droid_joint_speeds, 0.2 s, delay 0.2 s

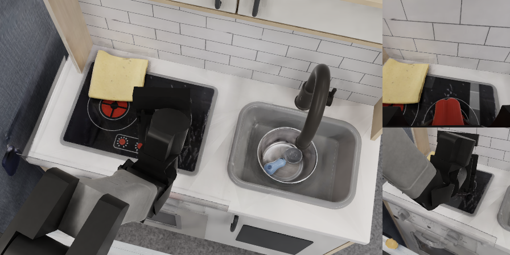R joints -12 99 32 38 -23 -11, 395 -28 89, 86 20 -47, 22 -98 -2, 42. Camera 52 -166 937, 37 9 -93, 24 -97 0

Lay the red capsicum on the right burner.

[0.00, -0.01, -0.01, 0.00, 0.00, 0.00, 0.51]
